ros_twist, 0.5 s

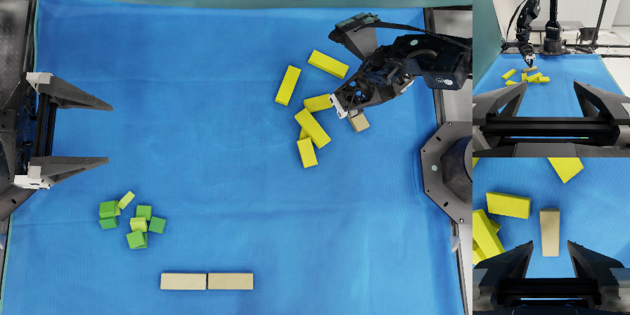R 132 -252 46, 0 0 -100, 45 -90 0, 47. L 0 181 278, 0 -99 -10, -100 -1 1, 68. Camera -158 8 801, 23 -2 -97, 0 -100 2

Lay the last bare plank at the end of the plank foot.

right_twist: {linear: {x: -0.002, y: -0.002, z: -0.035}, angular: {x: 0.00, y: 0.00, z: 0.00}}
right_gripper: {position: 0.048}
left_twist: {linear: {x: 0.000, y: 0.000, z: 0.000}, angular: {x: 0.00, y: 0.00, z: 0.00}}
left_gripper: {position: 0.068}
